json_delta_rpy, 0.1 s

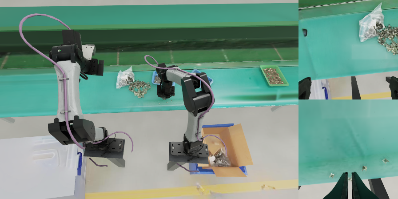R 303 -91 39, -3 0 -100, -1 -100 0, 4. L 279 275 307, 48 1 -88, 0 -100 -2, 90. Camera -188 -9 894, 48 1 -87, 5 -100 2

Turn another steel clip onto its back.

{"right": {"position": {"x": -2.3, "y": 0.2, "z": 1.7}, "rotation": {"roll": -0.1, "pitch": -3.9, "yaw": 0.0}, "grip": 0.01}}
